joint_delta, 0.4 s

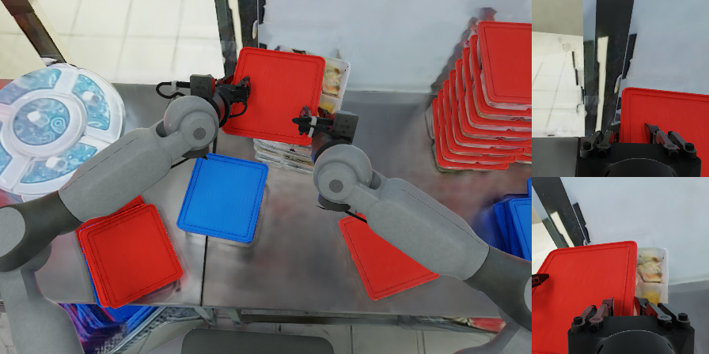R joints 37 46 -58 101 135 -17 62, 676 -97 390, 79 15 -60, 5 -98 -18, 31. L joints -34 -58 56 -82 -123 27 -50, 749 71 387, 81 -18 -56, -11 -98 16, 36. Camera 117 -35 1261, 41 3 -91, 7 -100 0

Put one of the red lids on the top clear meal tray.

R496501498480499501497499 L491461525548509501549498
